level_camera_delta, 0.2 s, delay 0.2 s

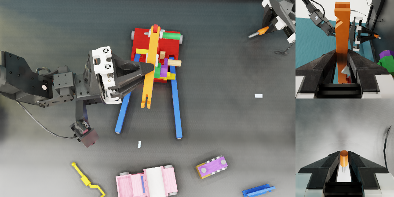R 285 748 390, -11 99 -8, 39 -3 -92, 10. L -7 595 221, 99 1 16, 1 99 -11, 14. Camera 780, -1 96 27, 100 1 0

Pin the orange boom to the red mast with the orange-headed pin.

R424431492487525510490 L500500500500500500486
